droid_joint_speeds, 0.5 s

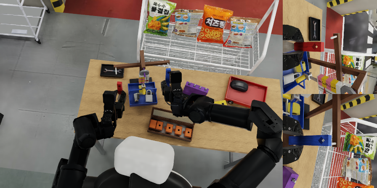R joints 79 -136 -62 -117 -120 -1 -54, 558 -84 190, 74 14 -66, 19 -98 1, 22. L joints -2 15 -4 -143 70 71 61, 471 146 206, 84 -6 -53, -4 -100 5, 22. Camera -8 16 1328, 39 2 -92, 9 -100 2

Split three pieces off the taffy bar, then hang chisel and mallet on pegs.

[0.00, 0.00, 0.00, 0.00, 0.00, 0.00, 0.00, 1.00, -0.29, -0.16, -0.16, 0.32, 0.06, -0.14, 0.62, 1.00]
